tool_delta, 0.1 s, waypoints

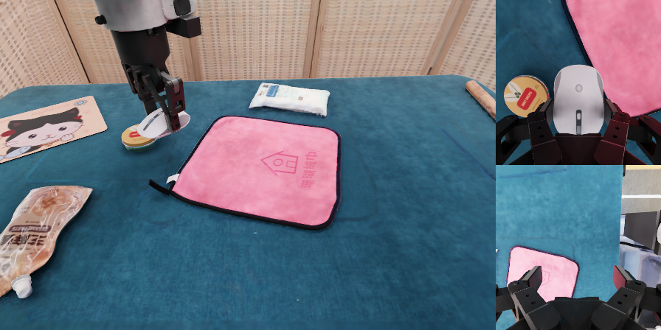R 234 24 226, -1 100 3, -2 3 -100, 85. L -160 258 414, 0 100 0, 75 0 -66, 57. Camera 353, -1 67 74, 100 2 0

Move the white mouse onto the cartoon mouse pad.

L448369500500499500460
